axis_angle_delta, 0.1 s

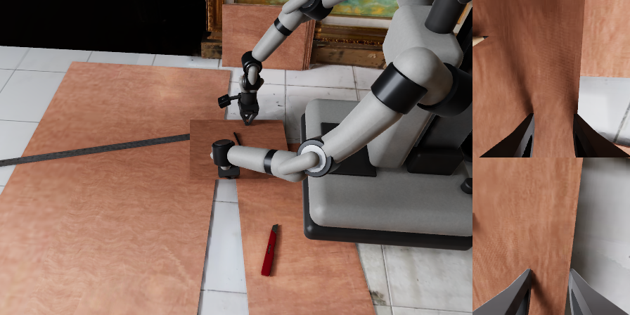R 400 -230 59, 2 16 -99, 19 -97 -16, 29. L 440 21 65, -6 -18 -98, -14 98 -17, 30. Camera 362 754 1110, 5 -61 -79, -100 -8 0

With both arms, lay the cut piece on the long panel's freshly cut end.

right position: 0.1 3.4 1.0; rotation: 0.83 0.30 -0.46 1.2; gripper: 2.9
left position: -0.1 2.7 0.7; rotation: -0.72 0.23 -0.65 1.7; gripper: 2.9
